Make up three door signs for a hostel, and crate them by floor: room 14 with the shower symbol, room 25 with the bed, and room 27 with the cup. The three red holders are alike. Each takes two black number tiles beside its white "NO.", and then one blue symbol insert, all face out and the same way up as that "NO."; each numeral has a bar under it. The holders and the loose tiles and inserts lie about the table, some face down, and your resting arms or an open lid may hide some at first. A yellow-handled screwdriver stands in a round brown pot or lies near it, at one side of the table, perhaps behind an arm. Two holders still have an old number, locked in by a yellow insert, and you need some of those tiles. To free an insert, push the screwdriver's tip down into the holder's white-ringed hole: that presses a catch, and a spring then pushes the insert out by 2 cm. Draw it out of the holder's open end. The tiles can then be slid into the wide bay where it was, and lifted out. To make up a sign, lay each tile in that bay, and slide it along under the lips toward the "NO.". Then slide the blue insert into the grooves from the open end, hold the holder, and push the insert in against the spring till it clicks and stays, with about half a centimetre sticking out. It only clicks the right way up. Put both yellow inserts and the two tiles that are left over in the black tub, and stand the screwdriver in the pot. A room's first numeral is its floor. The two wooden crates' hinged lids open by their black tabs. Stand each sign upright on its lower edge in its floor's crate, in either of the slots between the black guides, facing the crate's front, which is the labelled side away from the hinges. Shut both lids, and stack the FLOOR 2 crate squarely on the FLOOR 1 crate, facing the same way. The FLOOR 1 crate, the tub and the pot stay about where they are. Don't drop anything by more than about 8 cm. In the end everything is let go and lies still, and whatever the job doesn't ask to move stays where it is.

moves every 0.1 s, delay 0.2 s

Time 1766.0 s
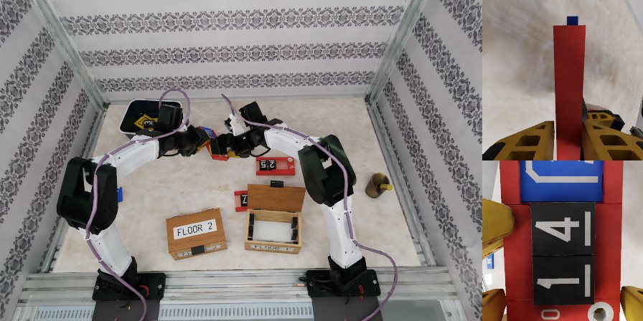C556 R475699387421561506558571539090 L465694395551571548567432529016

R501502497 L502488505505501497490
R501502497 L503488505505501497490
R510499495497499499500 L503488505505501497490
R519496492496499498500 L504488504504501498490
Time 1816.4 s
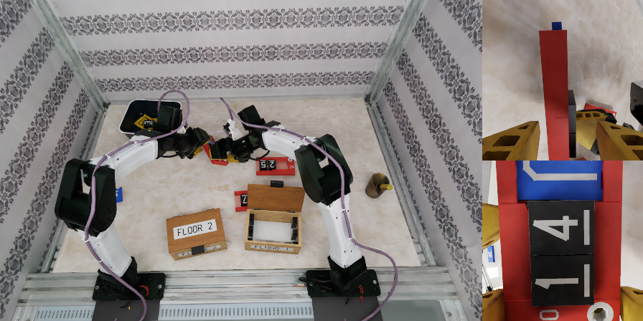C556 R475703384422562499558574535070 L465693392551572547567433531036

R499493500 L482490483497501502500
R499494500 L485497487498500502508
R500495499 L487500490499499502508
R501495499 L488499492
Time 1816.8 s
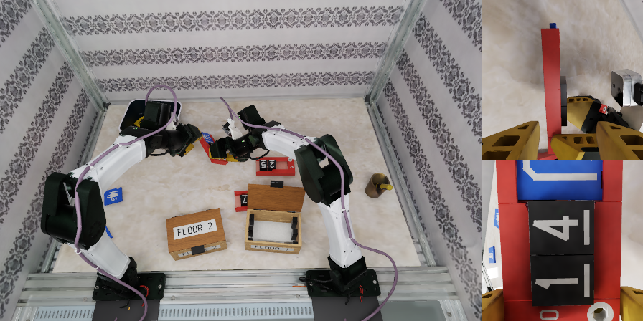C556 R474702384421561500557574536070 L459683389550571549566432531040

R501496499 L492505494
R501496499 L495513496497500503500
R501497499 L499518497497500503500
L500520498497500503500
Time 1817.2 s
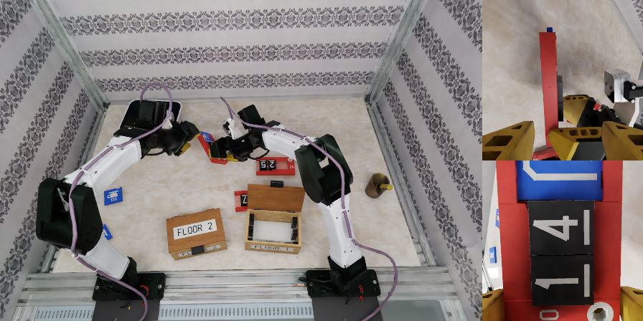C556 R474701385421561500557574536070 L458680388550570551565431530044

L501522499497501503500
R500503499 L500522500497500503500
R501503499 L500521500497500503500
R501502499 L500521500497500503500
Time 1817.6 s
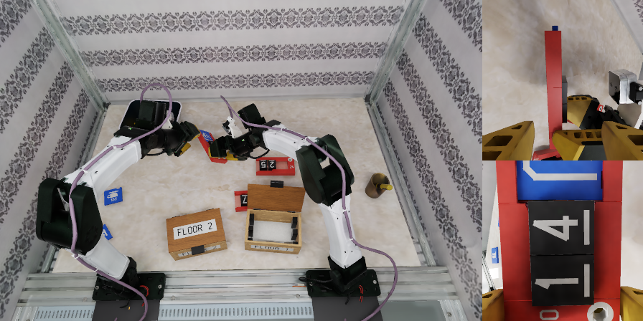C556 R474700385420560500556574537070 L458680388550570551565431530044

R501502499 L500522499496500503500
L500522499496500503500
L500522499496500503500
L499520499497500503500
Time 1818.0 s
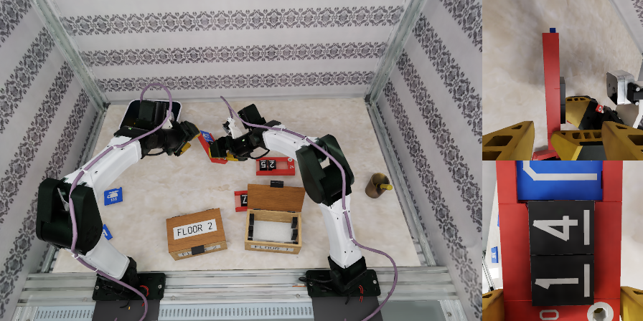C556 R474701384420561500556574537070 L458680388550570551565431530044

L499513500
L499504501
L499499503
L499499502
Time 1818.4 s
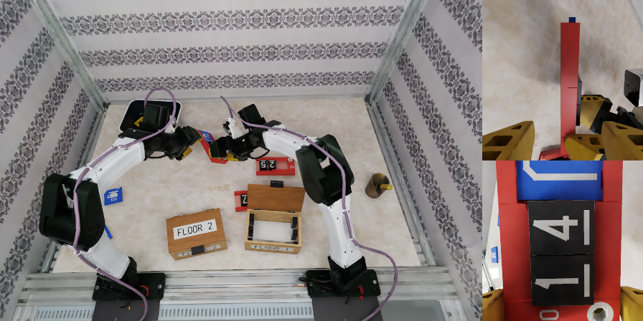C556 R474701384420561500556574537070 L458686387550572548567433532044

hold
hold
hold
hold
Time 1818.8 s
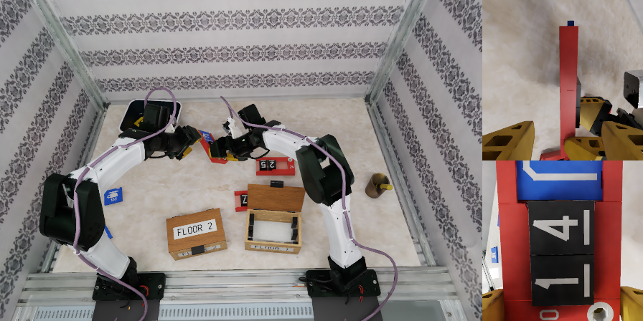C556 R474701384420561500556574537070 L458686388549572549567433532044

L504503505
L508507509500499500500
L511511511
L512508512500499500500
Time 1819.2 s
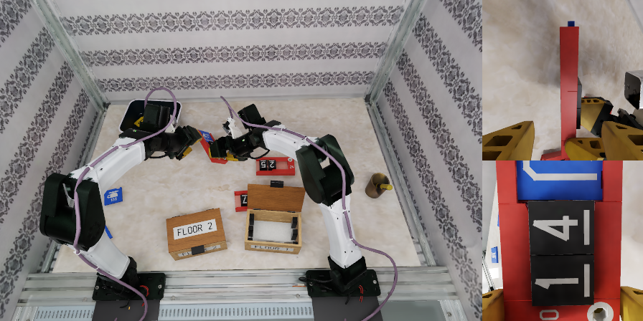C556 R474701384420561500556574537070 L459687388549573548568434532044

L511503512
L509499512
L507494511502498498500
L507492511502498498500
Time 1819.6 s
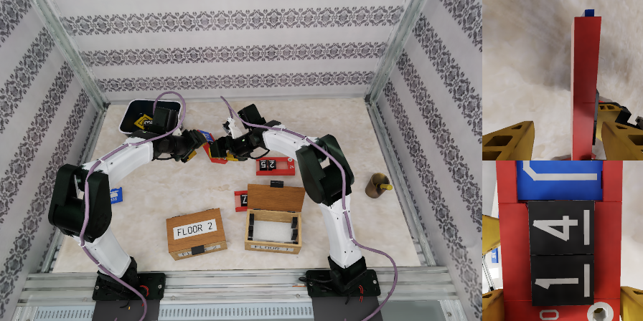C556 R474701384420561500556574537070 L461693389548575546570436532044

L507492511502498498500
L508494511502498498500
L508496510501498497500
L506495509501498497500
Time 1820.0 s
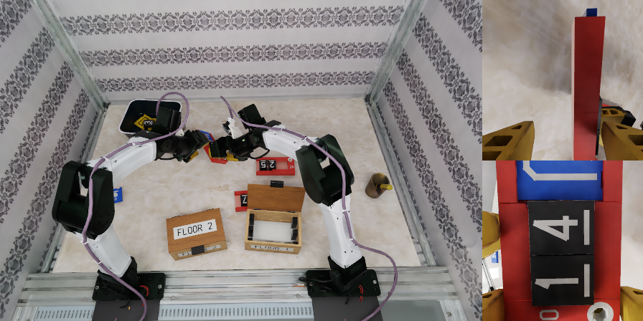C556 R474701384420561500556574536070 L463695391547575546570436532044

L505492508501498497500
L504489508501498497500
L504489507502498497500
L504489507501498497500
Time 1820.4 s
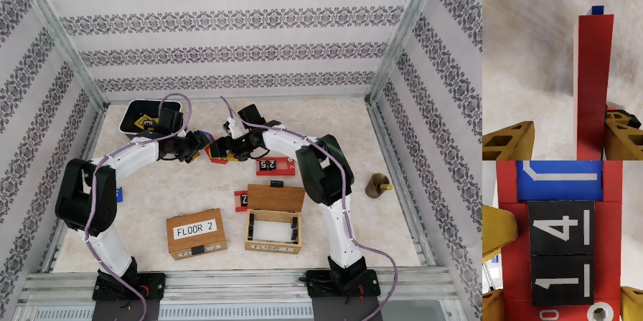C556 R474701384421561500557574536070 L464697391547575546570436532044

L504490506501498497500
L504491505
L502494503
L501498501
hold
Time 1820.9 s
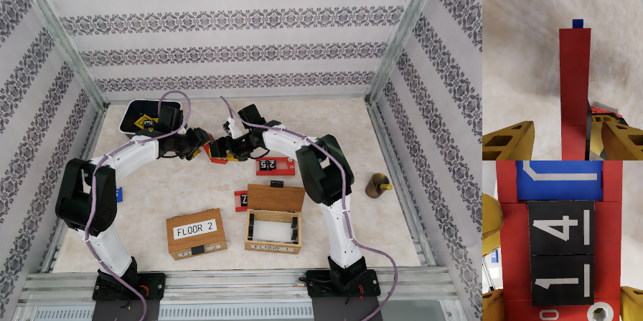C556 R474701384421561500557574536070 L464694393548574547568435532044

hold
hold
L500501499500500501464
L500501499500500501464
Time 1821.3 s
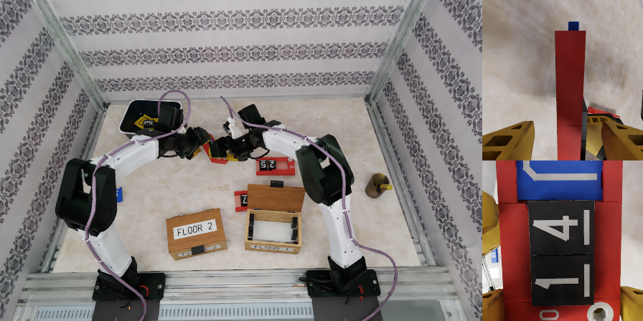C556 R474701384421561500557574536070 L464694393548574548568434533044

L500500500500500501481
L500500499500501500493
L500501499500501500493
L500501499500500500493
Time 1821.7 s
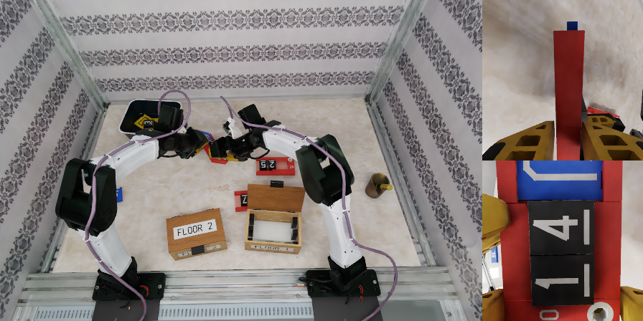C556 R474701384421561500557574536070 L464694393548573548568434532016

hold
hold
R500500500500500500522
R500500500500500500522
R500501500500500500515
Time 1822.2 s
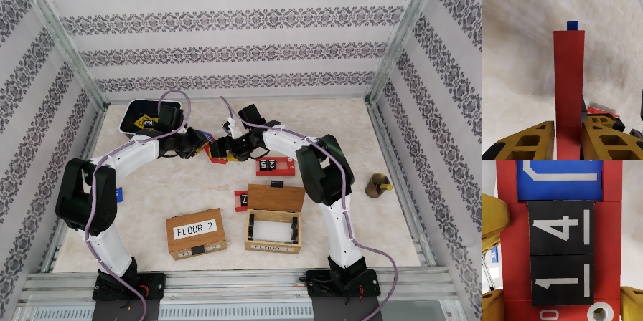C556 R474701384421561500557574536075 L464694393548574548568434533016

R500502500
R500502500
R500502500
R509499498499499499500
R517496496498498499500
R526489494497498499500
R531484494497499499500
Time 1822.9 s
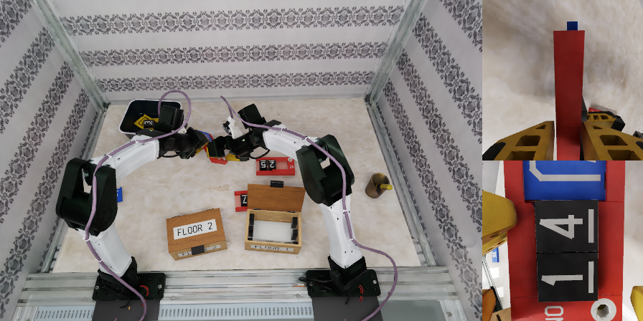C556 R475700384420560499556574537091 L464694393548574548568435533016

R530485493497499499500
R523492491496498498500
R518500491495499499500
R516505493494500499500 L500497500
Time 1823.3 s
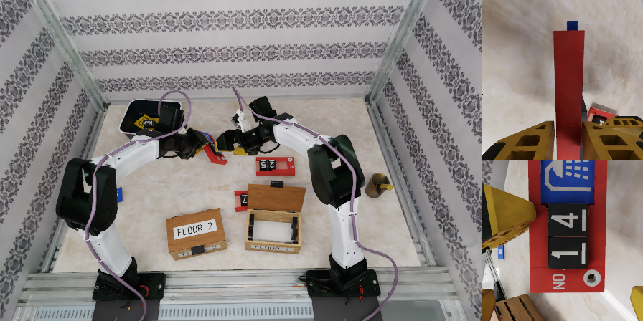C556 R483692386419559501555574539091 L464695393548574547568435533016

R514505495495501499500 L500497501
R507505495496500499500 L500497501
R501507493496499499500 L500497501
R497509492496499499500 L500497501
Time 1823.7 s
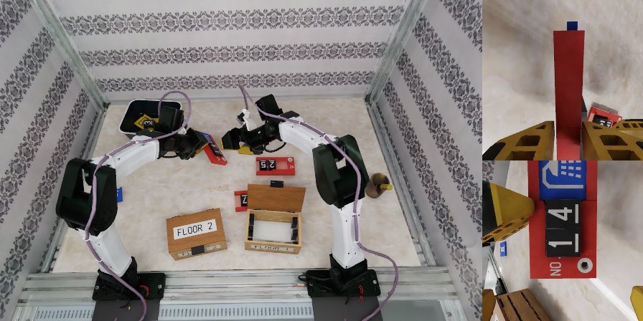C556 R486692386419559501555575537091 L464695393548574547568435533016

R495511493496499498500 L500497501
R494513493496499498500 L500498501
R493513493496499498500 L501498501
R494513493496499498500 L501497501
R495513495496500498500 L500498500
R497513496496500498500 L500498501
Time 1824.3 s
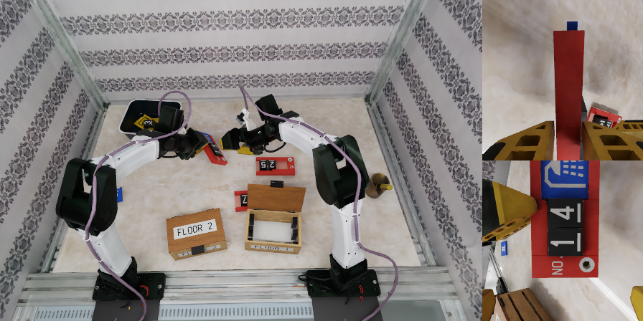C556 R485692385419558500554575537091 L464695393548574547568435533016

R497513496496500498500 L501498500
R497513496497500498500 L500498501
R497513496497500498500 L500498500
R498513497497500498500 L500498501
R499512499497501498500 L501498500
R501511501 L500498500
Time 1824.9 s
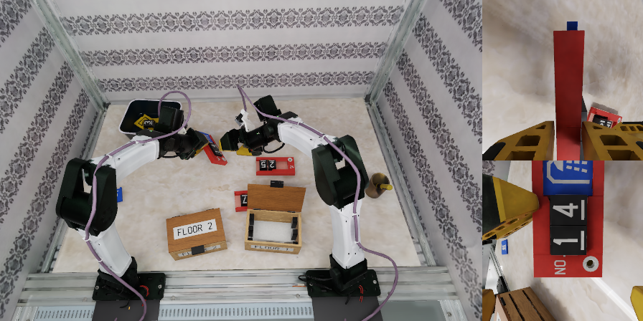C556 R484692384419559499554576537091 L464695393548574547568435533016

R501510501 L500498501
R501510501 L500498501
R501509501 L501498500
R501506501 L500498500
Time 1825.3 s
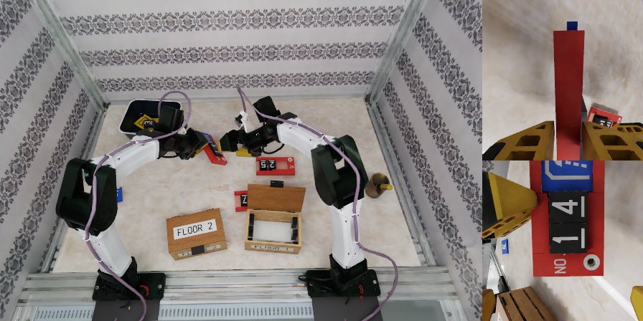C556 R484693383419559499555576535091 L464695393548574547568435533016

R501503501 L500498500
L501498500
L501498500
hold
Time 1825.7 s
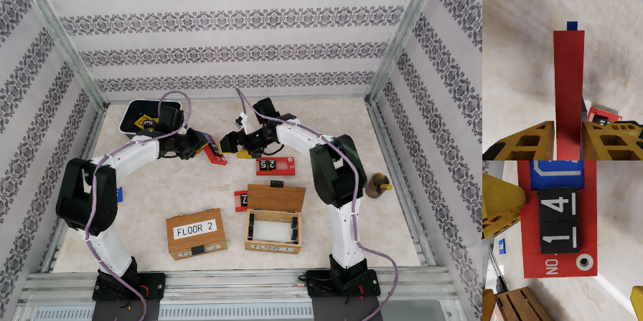C556 R484695384420560498556576534091 L464695393548574547568435533016

L500498500
R492502503501500501500
R485505505
R480509504
R480509503
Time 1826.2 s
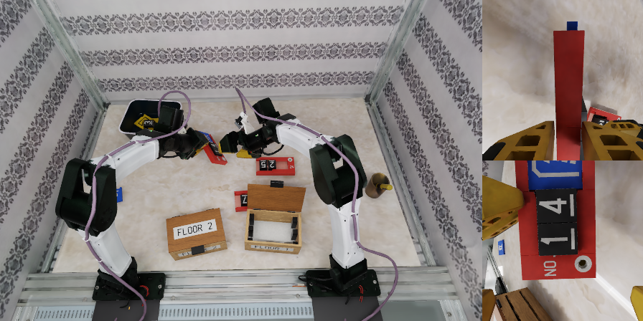C556 R483696384420560499556576535091 L464694393548574548568435533016

R483503505
R486498507503500502500
R490496507504500502500
R491497507503500501500
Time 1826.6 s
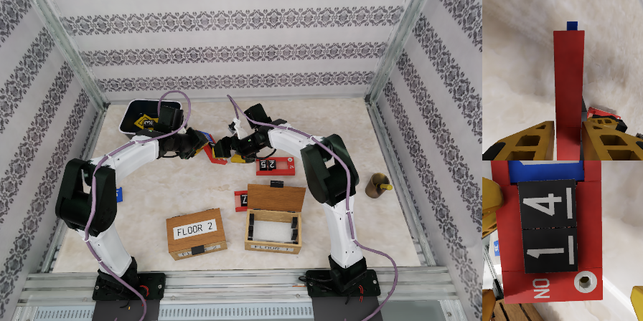C556 R479700383420560497556576534091 L464694393548574548568435533016

R490496506503500501500
R489497505
R489497505
R490495505
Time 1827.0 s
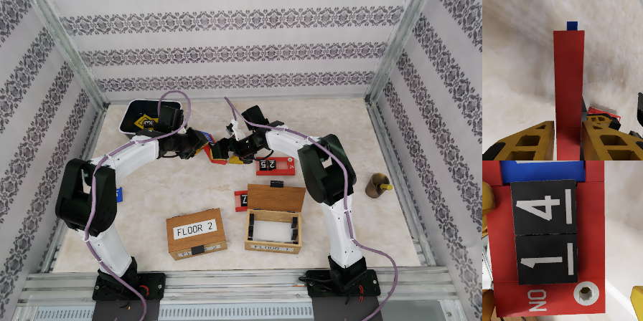C556 R477702382421561497556575534091 L464694393548574548568435533016

R492494506503500502500
R495493506
R496494506
R497494506
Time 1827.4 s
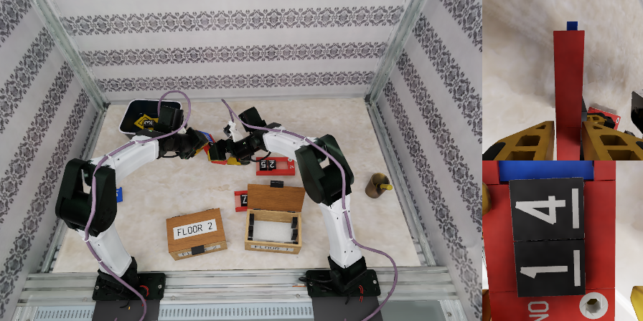C556 R475703382420560497556575535091 L464694393548574548568435533016

R497493506
R497493506
R498493505
R498495503
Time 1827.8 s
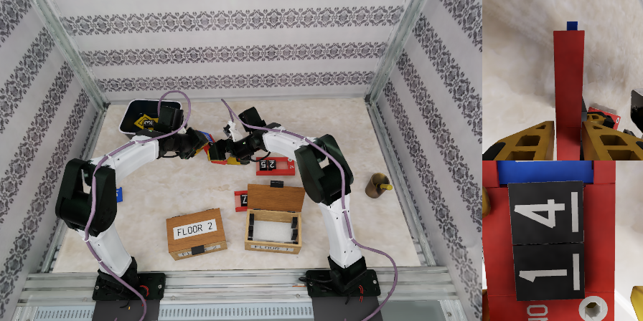C556 R475703383420560497556575535091 L464694393548574548568435533016

hold
hold
hold
R500500500500500500469
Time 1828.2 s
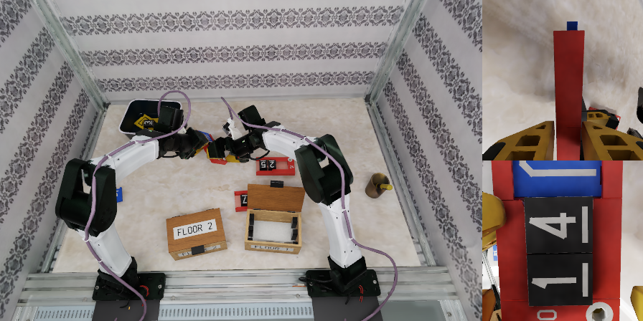C556 R474702384420560498555575536091 L464694393548574548568435533016

R500500500499500500469
R500500500499500500484
R500501500500500499491
R501501500500500499490
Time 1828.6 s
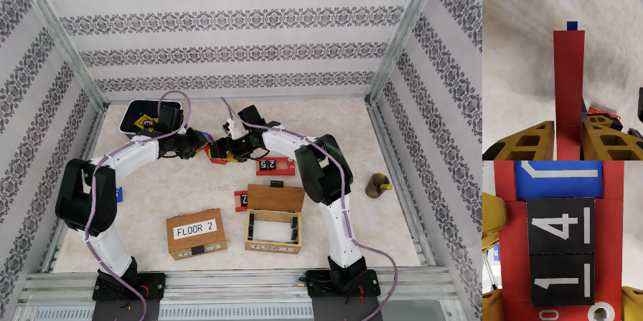C556 R474701384420559498555575536070 L464694393548574548568435533016

R501501500499500499490
hold
hold
R501501499 L501501499499501500522
R501501499 L501501499499501500522
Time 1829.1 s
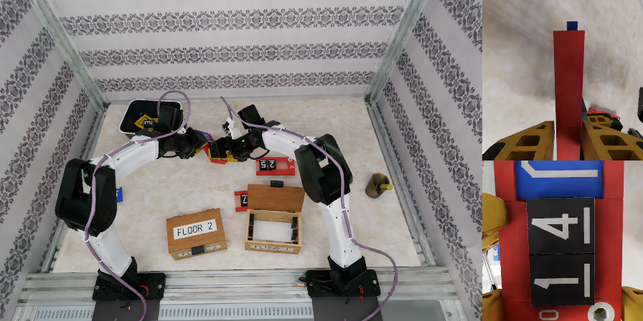C556 R474701384420559498555575536070 L464694393548574548568434533016

L501501499499501501515
R499495499
R498492500502499503490
R498492500502499503490
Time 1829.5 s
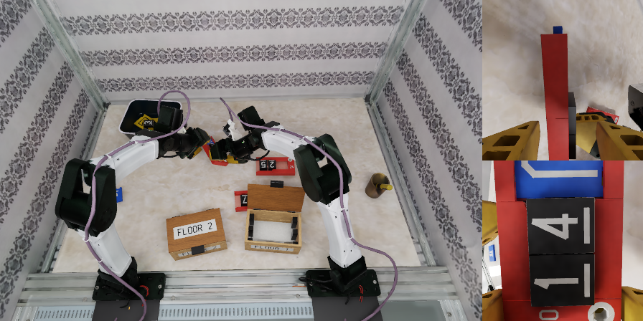C556 R474704384421562497557575534070 L464694393548573548568434532036

R498492500502499503490 L493498493497500502500
R498492500502499503490 L487495487496500502500
R498492500502499503490 L482485483496500502500
R498492500502499503490 L481479482
R499492500502499502490 L480480482
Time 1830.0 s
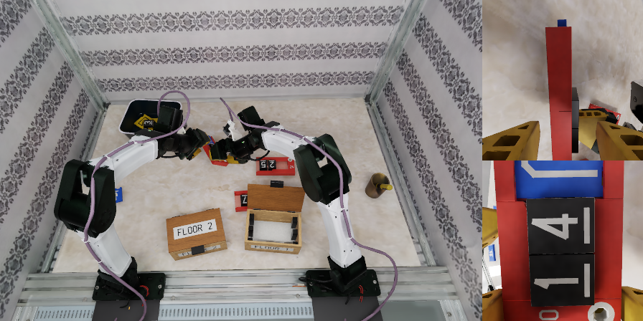C556 R474704384421562497557575534070 L464693391548574546568435533036

R499493499 L482488486
R499494499 L483493491498499501508
R500494499 L485495495499498500508
R500495499 L486495498500498500500
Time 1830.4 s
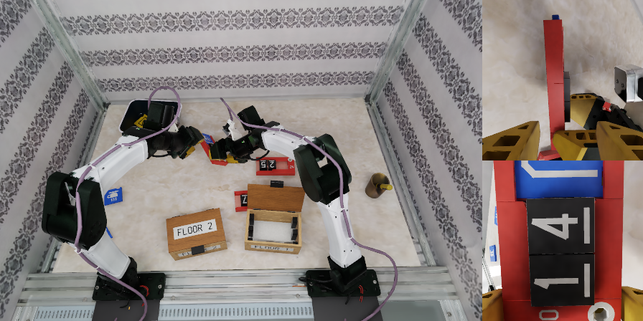C556 R474703384421561498557575534070 L460685387548574547568435532038

R500495499 L490501499
R500496499 L495508499
R500496499 L498512500
R500496499 L500514501
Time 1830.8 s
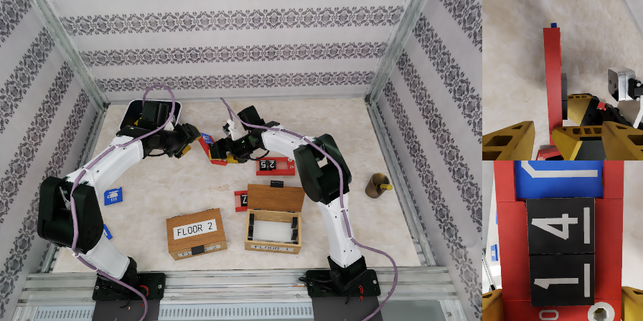C556 R474703384420560497556575535070 L458682387548572549567433532044

R501498499 L501517502
L499516503
R501503499 L499516502
R500504499 L499517501497500501500
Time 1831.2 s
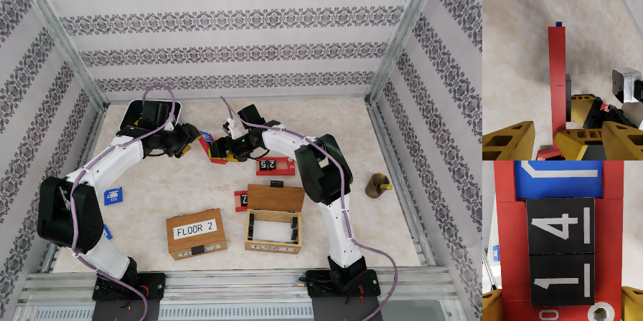C556 R474701384420560498556575536070 L458682387548572550567433532044

R500503500 L499517501497500501500
R500502500 L498518501497500501500
R500502500 L499517501497500501500
R500502500 L498517501496500501500
R500502500 L498514500497500501500
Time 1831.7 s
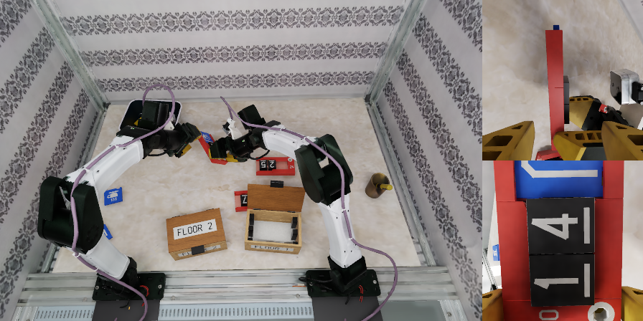C556 R474702384420560498556575536070 L458683388548572550567433531044

R500502500 L498507500
hold
R500502500
R500502500
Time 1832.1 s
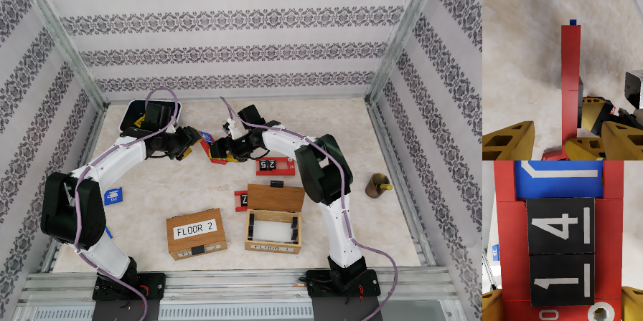C556 R474702384420560498556575536070 L458687388548574547568435534044

R500502500
hold
L505502505501500499500
L510505511502500497500
L512510513501500497500
L512513511
L512510508
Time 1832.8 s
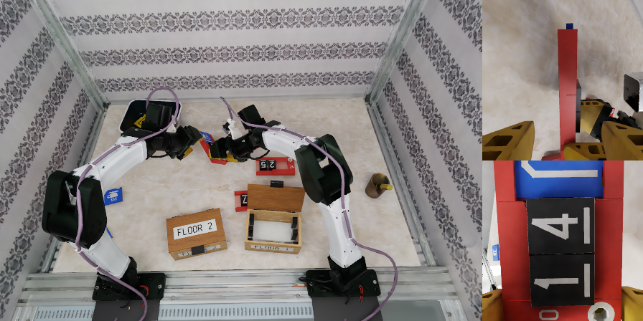C556 R474702384420560498556575536070 L459688390549573548568434532044

L512507506
L509504505
L507506504
L506507503498499499500
